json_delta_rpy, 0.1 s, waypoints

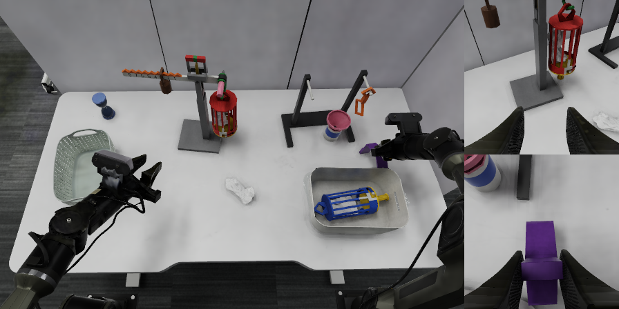R 402 -411 107, 47 8 -88, 16 -99 -1, 28. L 295 192 244, 78 -42 -46, -47 -88 0, 33. Camera -1 11 857, 46 0 -89, -1 -100 0

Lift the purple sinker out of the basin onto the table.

{"right": {"position": {"x": 5.3, "y": -2.6, "z": -4.2}, "rotation": {"roll": -0.3, "pitch": -1.5, "yaw": -0.4}, "grip": 0.00}, "left": {"position": {"x": -0.1, "y": 0.0, "z": 0.8}, "rotation": {"roll": 0.5, "pitch": 0.1, "yaw": -0.1}, "grip": 0.34}}
